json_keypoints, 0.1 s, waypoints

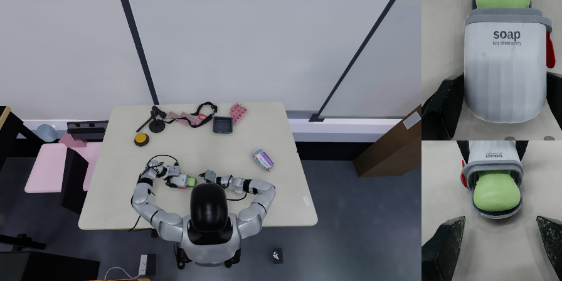R 267 42 30, 19 89 -41, 98 -22 -2, 65. L 286 153 23, -12 -59 -80, -98 17 3, 67. Camera -159 8 1133, 52 -3 -85, -6 -100 0
{"right": {"points": [243.8, -65.2, 78.9, 225.5, 51.1, 30.5, 308.1, 32.6, 29.0]}, "left": {"points": [300.4, 223.7, 118.8, 242.6, 160.7, 23.9, 328.6, 145.8, 21.7]}}

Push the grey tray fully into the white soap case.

{"right": {"points": [241.6, -68.0, 75.5, 221.6, 47.6, 26.1, 304.7, 29.8, 23.9]}, "left": {"points": [299.7, 223.0, 119.6, 262.3, 157.6, 23.4, 308.0, 149.8, 22.1]}}
